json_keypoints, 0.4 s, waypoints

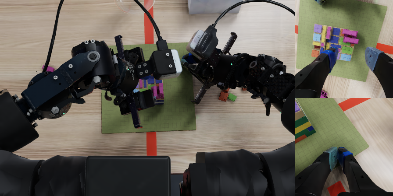R 318 -77 13, 41 67 -62, 85 -53 0, 0. L 234 0 90, 11 -40 -91, -98 -19 -3, 40. Camera -15 -2 849, 29 1 -96, -3 -100 -1
{"right": {"points": [268.1, -156.9, 87.5, 309.4, -71.7, 13.2, 326.3, -82.2, 13.2]}, "left": {"points": [221.0, 48.1, 199.8, 204.5, -5.3, 89.5, 263.2, 6.1, 91.5]}}

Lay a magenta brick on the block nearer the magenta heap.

{"right": {"points": [268.2, -156.7, 88.6, 309.9, -70.8, 15.1, 326.9, -81.4, 15.1]}, "left": {"points": [225.1, 72.3, 211.5, 234.4, 27.1, 98.7, 269.5, 50.5, 100.1]}}
